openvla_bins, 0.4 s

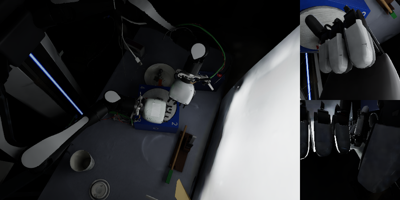R 28 33 875, 30 -43 85, -94 -31 17, 50, tips 42 110 73, 47 34 79, 26 77 10, 41 75 -2, 54 74 -18. L 137 -45 891, -30 -17 94, -38 92 5, 23, tips 40 -95 74, 40 -45 77, 23 -72 14, 36 -75 1, 53 -72 -12. Camera 948, 0 -41 -91

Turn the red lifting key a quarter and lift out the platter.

114 128 118 84 113 93 0 128 128 128 128 128 128 128 128 128 128 128 128 128 128 128 128 128 128 128 128 128 52 128 128 128 128 128 128 128 128 128 128 128 128 128 128 128
